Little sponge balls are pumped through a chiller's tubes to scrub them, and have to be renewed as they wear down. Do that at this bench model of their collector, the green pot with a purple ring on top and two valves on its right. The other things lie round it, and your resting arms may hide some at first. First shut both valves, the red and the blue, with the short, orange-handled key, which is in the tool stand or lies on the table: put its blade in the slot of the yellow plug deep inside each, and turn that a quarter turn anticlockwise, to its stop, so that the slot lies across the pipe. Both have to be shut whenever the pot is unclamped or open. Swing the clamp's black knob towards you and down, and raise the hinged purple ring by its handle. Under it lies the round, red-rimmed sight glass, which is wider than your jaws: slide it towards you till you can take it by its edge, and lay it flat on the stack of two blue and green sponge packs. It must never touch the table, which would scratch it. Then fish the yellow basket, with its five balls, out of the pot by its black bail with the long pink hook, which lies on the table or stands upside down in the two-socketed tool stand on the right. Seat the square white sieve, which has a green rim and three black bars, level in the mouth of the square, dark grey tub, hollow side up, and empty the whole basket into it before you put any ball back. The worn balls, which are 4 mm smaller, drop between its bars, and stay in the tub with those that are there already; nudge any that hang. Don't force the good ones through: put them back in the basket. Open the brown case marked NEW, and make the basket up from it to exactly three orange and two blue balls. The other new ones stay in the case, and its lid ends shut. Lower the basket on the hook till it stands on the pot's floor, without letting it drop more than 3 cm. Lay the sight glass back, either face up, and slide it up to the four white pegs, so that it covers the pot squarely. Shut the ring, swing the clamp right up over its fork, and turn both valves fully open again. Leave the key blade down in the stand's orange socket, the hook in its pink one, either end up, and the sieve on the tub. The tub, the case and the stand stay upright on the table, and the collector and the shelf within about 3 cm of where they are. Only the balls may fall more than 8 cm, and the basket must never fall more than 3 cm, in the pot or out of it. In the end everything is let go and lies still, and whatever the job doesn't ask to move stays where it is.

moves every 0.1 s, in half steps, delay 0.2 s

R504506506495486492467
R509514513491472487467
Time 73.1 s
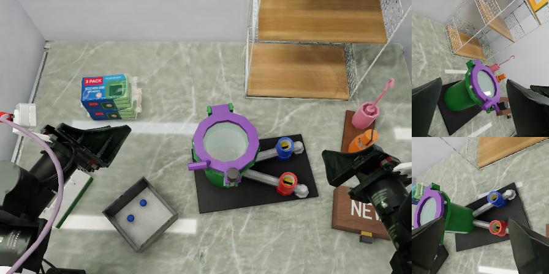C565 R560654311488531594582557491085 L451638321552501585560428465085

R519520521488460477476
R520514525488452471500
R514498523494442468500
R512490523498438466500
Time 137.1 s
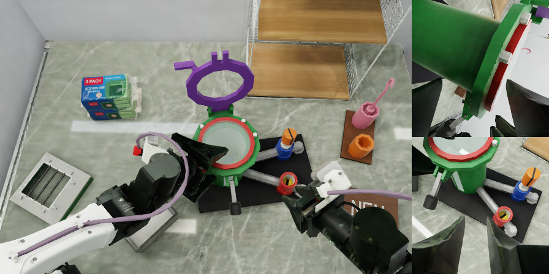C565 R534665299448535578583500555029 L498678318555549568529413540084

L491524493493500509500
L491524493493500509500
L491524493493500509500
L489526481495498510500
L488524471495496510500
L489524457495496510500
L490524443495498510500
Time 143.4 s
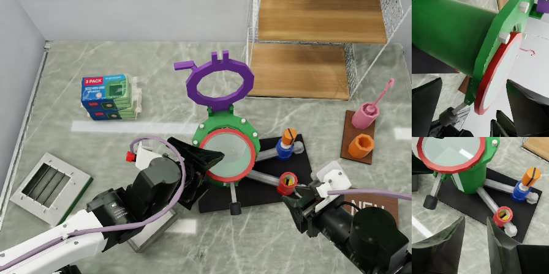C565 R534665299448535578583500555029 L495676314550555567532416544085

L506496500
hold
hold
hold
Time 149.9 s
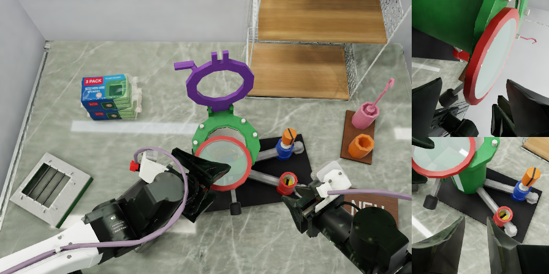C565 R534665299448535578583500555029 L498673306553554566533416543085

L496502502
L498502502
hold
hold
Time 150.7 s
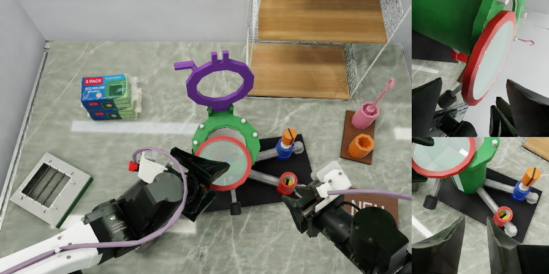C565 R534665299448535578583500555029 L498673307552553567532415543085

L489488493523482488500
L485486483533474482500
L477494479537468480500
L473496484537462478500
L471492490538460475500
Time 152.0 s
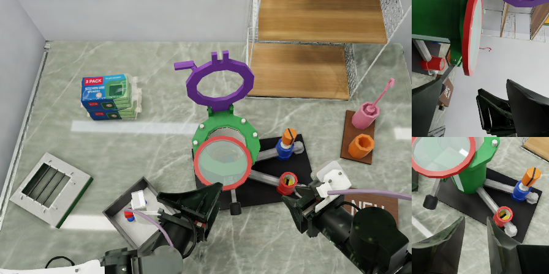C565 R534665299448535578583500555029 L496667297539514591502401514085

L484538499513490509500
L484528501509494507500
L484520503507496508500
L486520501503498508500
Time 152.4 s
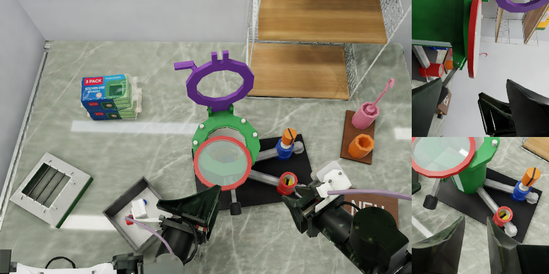C565 R534665299448535578583500555029 L496669297534508594500400509085

L486528501501498512500
L488534501501500514500
L490532499501500514500
L494524500501500512500
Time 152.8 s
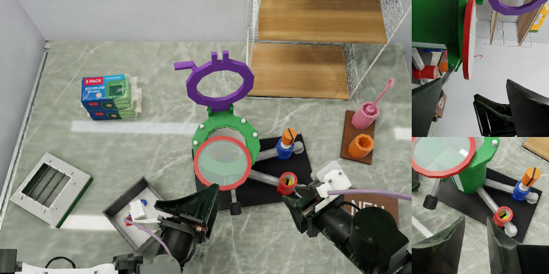C565 R534665299448535578583500555029 L495668297532506594498400507085

L498508500
hold
hold
hold
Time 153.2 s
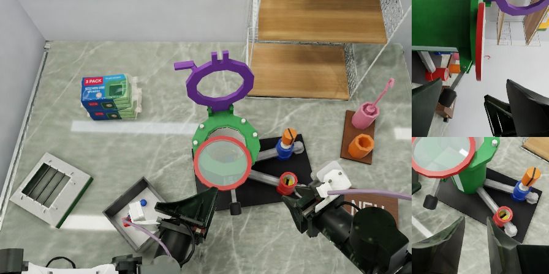C565 R534665299448535578583500555029 L494672297532507594503400506085

L506492506500502494494
L515486513499506488494
L517484521501506488487
L520484525505506488487
L519484521505506490487
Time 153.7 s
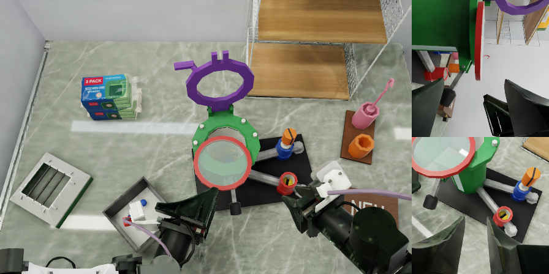C565 R534665299448535578583500555029 L494671298533507594502400506077

L517484517507506491487
L513484517508504493487
L511488519508502495487
L509494519508500497487
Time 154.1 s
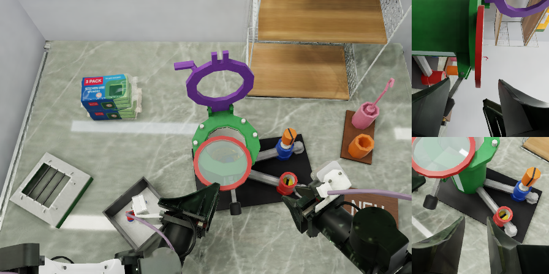C565 R534665299448535578583500555029 L495672301533505594501400504060

L509490515506502496487
L509486509504502494487
L508482505504504494488
L508486503502504494492
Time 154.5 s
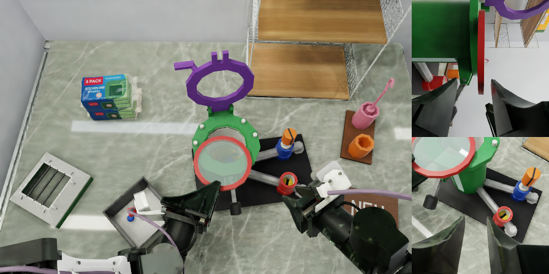C565 R534665299448535578583500555029 L495673303532503595503400502042

L508486503502504494500
L508488503502504494500
L506488504502504494500
L506490502
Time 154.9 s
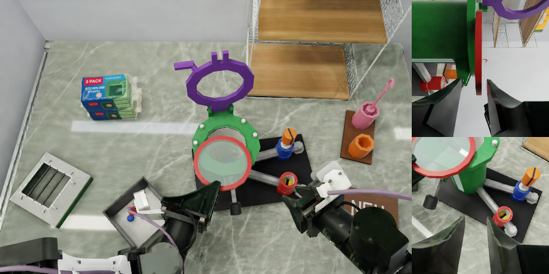C565 R534665299448535578583500555029 L496672303532502595502400501032

L506494502
L504498500
hold
hold
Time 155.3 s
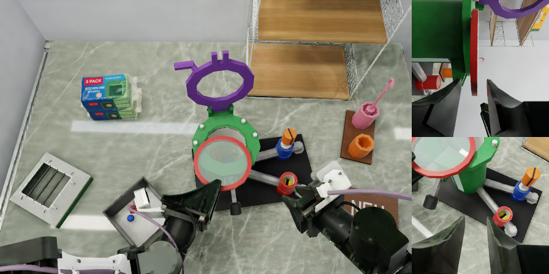C565 R534665299448535578583500555029 L496671303534501594500400501032

hold
hold
L500498502500498500468
L500500502500498500468
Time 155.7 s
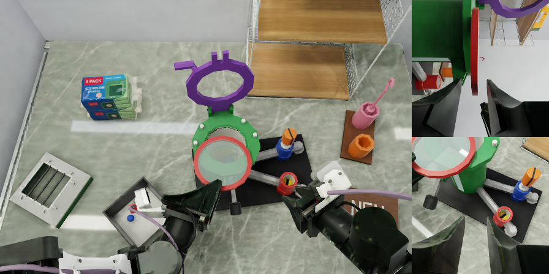C565 R534665299448535578583500555029 L496671303534500594500400501032

L500500500500498500479
L498504500498498502493
L498504500498498500493
L500504500498500500493
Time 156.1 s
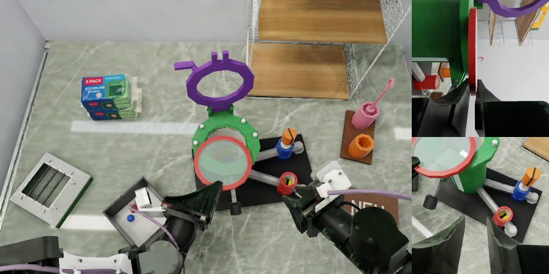C565 R534665299448535578583500555029 L497670303534500594499400500008

hold
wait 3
L498504498
L498504498
L498504498
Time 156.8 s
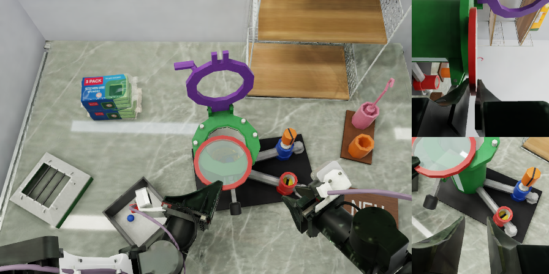C565 R534665299448535578583500555029 L497670304534500594499400500008

L498504500
L498504500
L498504500
L498504498
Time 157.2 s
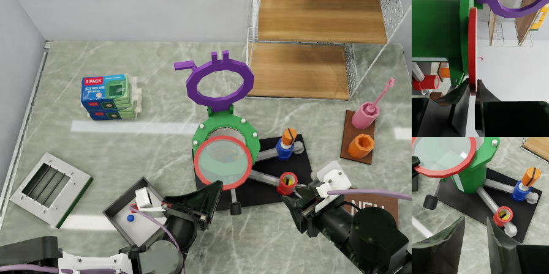C565 R534665299448535578583500555029 L497670304534500594499400501008

L498504498
L498504500
L498504500
L498504500
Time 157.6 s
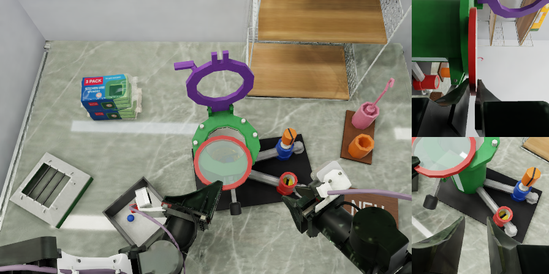C565 R534665299448535578583500555029 L497670304534500594499400501008

L498504500
L498504500
L498504500
L498504500
L498504500
L498504500
L498504500
L498504500
L498504500
L498504500
L498500500498500506493
L498496500499500510493
L498464500498500506493
L500434500500500500493
L504436502
L510442503504498494493
L516446505505498488493
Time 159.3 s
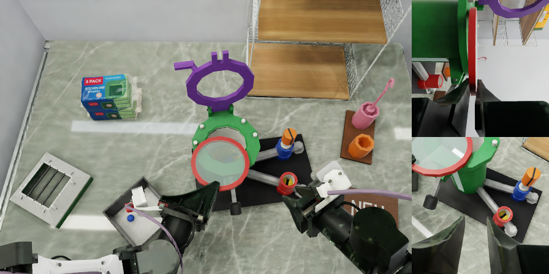C565 R534665299448535578583500555029 L495669303534504594504400503008

L516448505505498484493
L516448505507498484493
L514448505507498484493
L514450503507498484493
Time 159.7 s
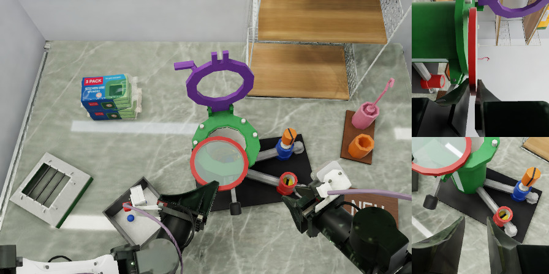C565 R534665299448535578583500555029 L495668303534506594507400504008

L508454503505498484493
L504464502505498486493
L500476502503500490493
L498484500501500492493
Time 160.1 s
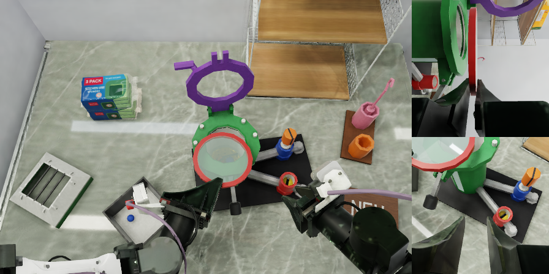C565 R534665299448535578583500555029 L497665304534503594504400502008

L498492500
L500496498
hold
hold
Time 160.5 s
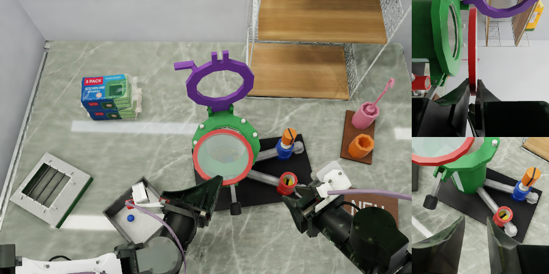C565 R534665299448535578583500555029 L497662304533501594501400501008

hold
hold
hold
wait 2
L500504498
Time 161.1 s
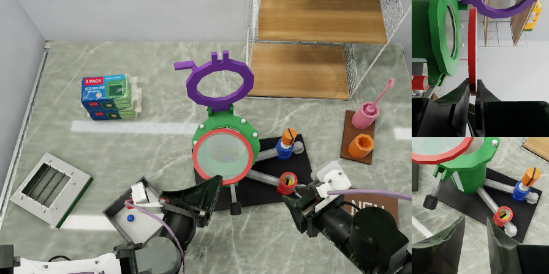C565 R534665299448535578583500555029 L497662304533501594500400501008

L502504498
L475512510498502506493
L447518521497502510493
L422520533495500512493
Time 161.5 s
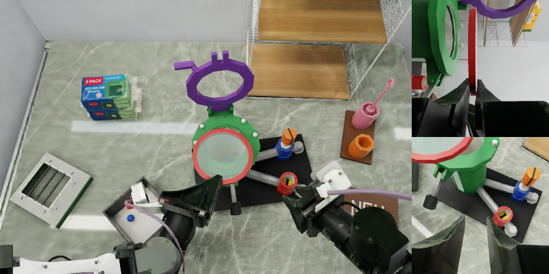C565 R534665299448535578583500555029 L496661304533500594499400501008

L410530536495496512493
L433538524493498514493
L443548520491502517493
L441548522489502517493
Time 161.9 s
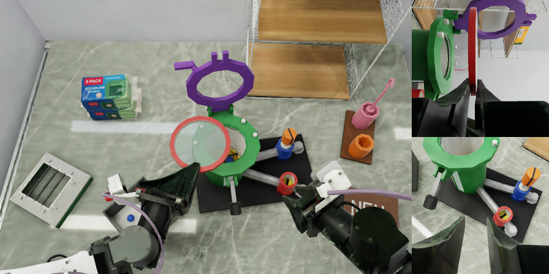C565 R534665299448535578583500555029 L484658310528499596496400500008

L445544522491502515493
L437538524491500513493
L441540524491502513493
L451542519491504513493
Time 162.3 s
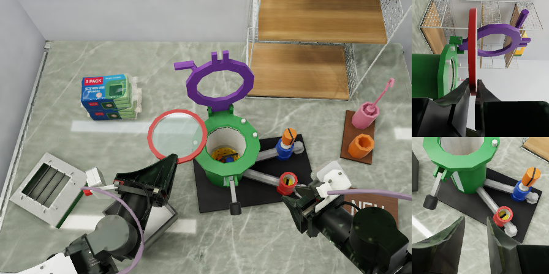C565 R534665299448535578583500555029 L473658315524500597497400501008

L445532522493502509493
L449522523496504504493
L457516521498506504493
L452520531498504504493
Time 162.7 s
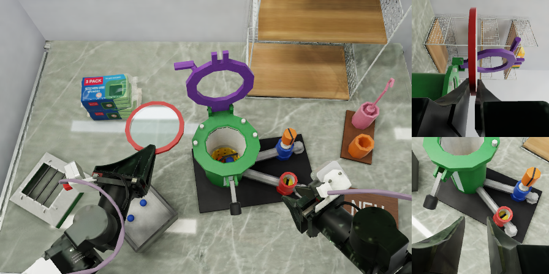C565 R534665299448535578583500555029 L462658320519501598497400502008

L454526535498504504493
L466528530496508506493
L465530540496506506493
L471522546500506504493
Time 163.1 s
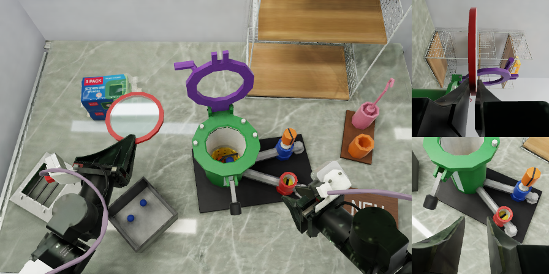C565 R534665299448535578583500555029 L451658326514501599497400502008

L479516543502506504493
L473506552506502502493
L474488556514500501493
L476474558518500501493
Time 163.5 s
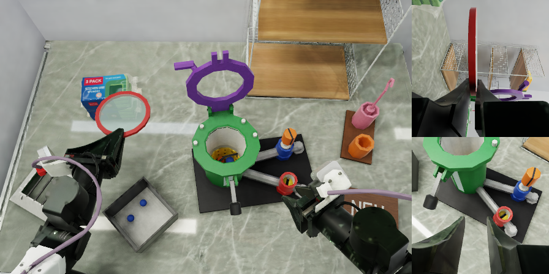C565 R534665299448535578583500555029 L443666333511510599499401510008

L468470568520496501493
L467462572522496503493
L472460568524498502493
L469468570520496503493
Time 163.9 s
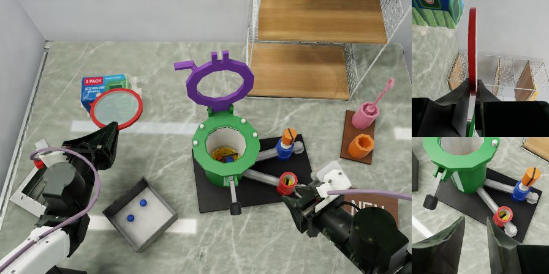C565 R534665299448535578583500555029 L437672342507514599498401514008

L469474570520496505493
L470476564518496505493
L468480564518496505493
L472480556516496505493
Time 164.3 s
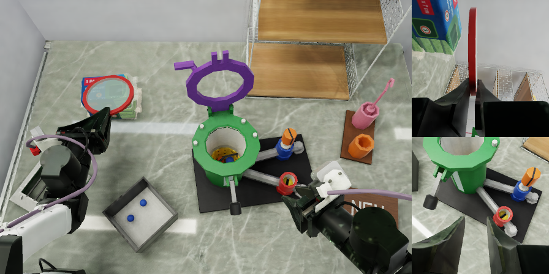C565 R534665299448535578583500555029 L431673352503513599497401513008

L475480554518498505493
L481478543516498505493
L490486527514500505493
L495492516512502505493
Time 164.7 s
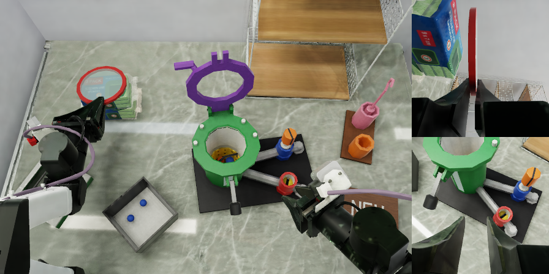C565 R534665299448535578583500555029 L426675360499512599497401512008

L499496510510502505493
L499500510510502505493
L499498508508502505493
L499496508510502505493
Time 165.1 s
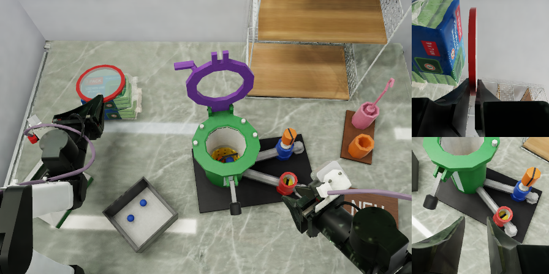C565 R534665299448535578583500555029 L425677362498512599497401512008

L499498508508502505493
L499496508510502505493
L498492506510502505493
L498486506510502505493
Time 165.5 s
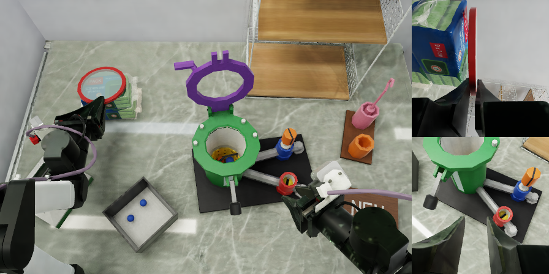C565 R534665299448535578583500555029 L425680362498514599497401513008

L498482504512502505493
L500482504510502505493
L500482504510502505493
L500484504510502505493
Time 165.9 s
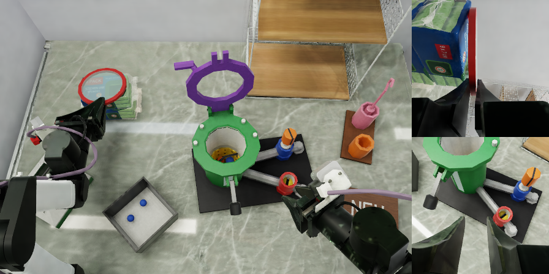C565 R534665299448535578583500555029 L425681363498513599497401513008

L500488504508502503493
L500492502
L500494502
L500494500
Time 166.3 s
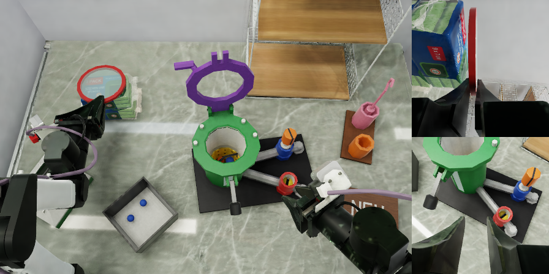C565 R534665299448535578583500555029 L425679363499510600499400510008

hold
hold
hold
L500500502502498498493
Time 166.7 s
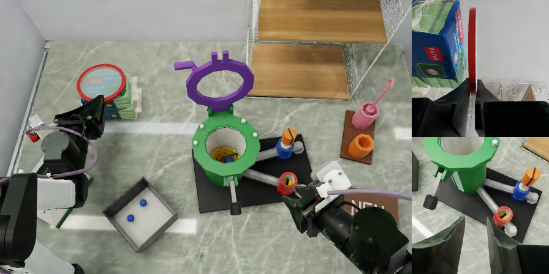C565 R534665299448535578583500555029 L425679363499508600500400508008

L500498502506498500493
L502504502
L502512502
L504516502504500498493
L502518500
L502518500
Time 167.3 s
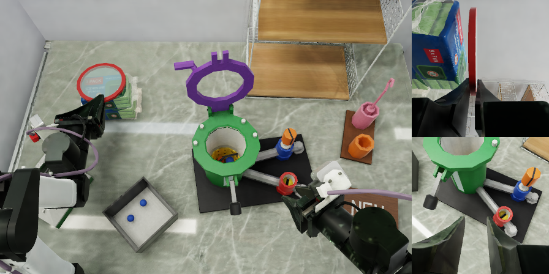C565 R534665299448535578583500555029 L425679364499506600500400506008

L504516498
L504516498
L504518496
L502522496498498496493
